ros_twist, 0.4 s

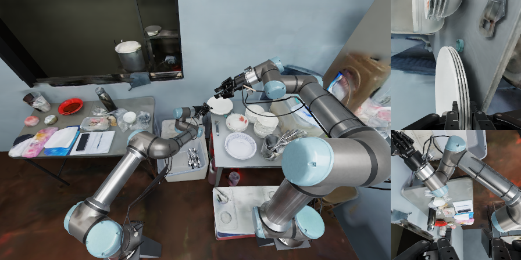R 600 -107 399, 14 81 -57, -98 18 0, 45. L 856 -129 31, 40 -85 -33, -14 30 -94, 17. Camera -97 50 971, 62 -3 -78, -7 -100 -1

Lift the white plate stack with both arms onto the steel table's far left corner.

right_twist: {linear: {x: 0.000, y: 0.000, z: 0.000}, angular: {x: 0.00, y: 0.00, z: 0.00}}
right_gripper: {position: 0.045}
left_twist: {linear: {x: 0.000, y: 0.002, z: -0.010}, angular: {x: 0.00, y: 0.00, z: 0.00}}
left_gripper: {position: 0.000}
